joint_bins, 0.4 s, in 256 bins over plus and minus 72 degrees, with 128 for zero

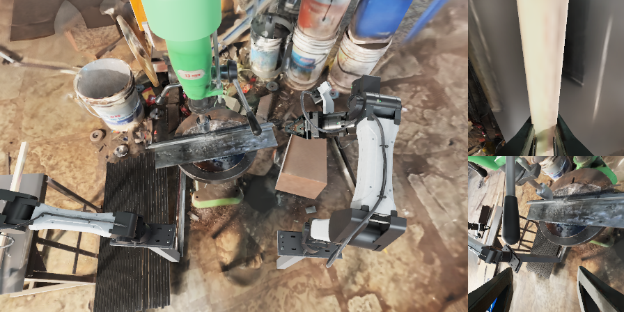R joints -8 77 91 -89 -52 -21, 246 -184 319, 27 76 -60, 45 -65 -61, 60. L joints 93 150 131 -70 10 -101, -1 785 -15, 16 2 -99, -24 97 -2, 19. Camera -172 -37 901, 48 3 -88, 6 -100 0

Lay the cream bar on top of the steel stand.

128 128 128 128 128 128 156 128 129 125 132 128 128 0
